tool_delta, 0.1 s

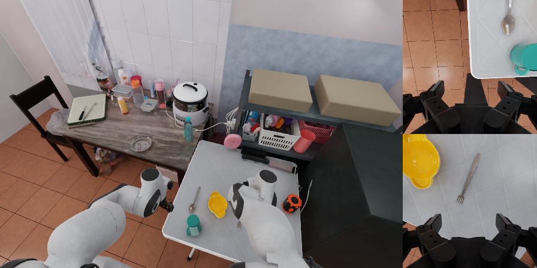R 290 981 399, 1 100 0, 99 -1 17, 85. L -181 980 398, 0 100 0, 94 0 -35, 85. Camera 1188, 2 72 69, 100 -3 0

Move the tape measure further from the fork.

R491503496501500500501 L500500500
